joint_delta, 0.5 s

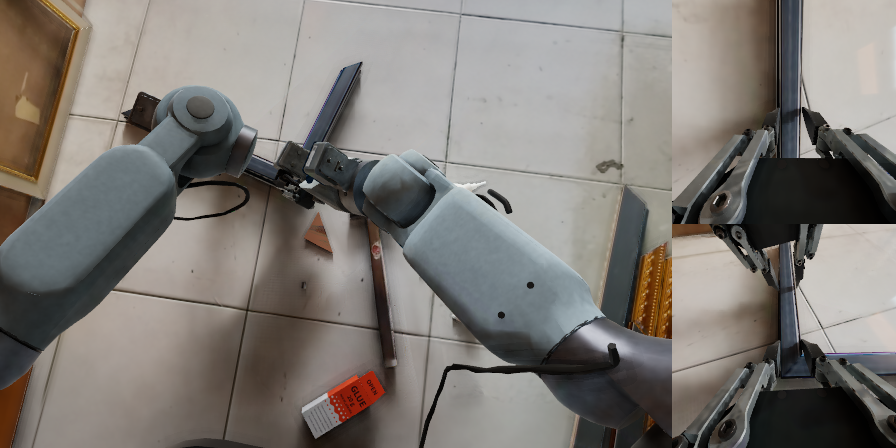R joints -30 84 -42 42 15 -4 -24, 467 152 28, 22 66 -71, 97 -25 8, 31. L joints 46 -72 2 -66 -101 -15 -62, 494 259 33, 28 24 -93, 95 -24 22, 31. Camera 248 0 737, 20 6 -98, 17 -99 -2

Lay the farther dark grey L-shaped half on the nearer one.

R501506484488519509512484 L498510514503483495509484
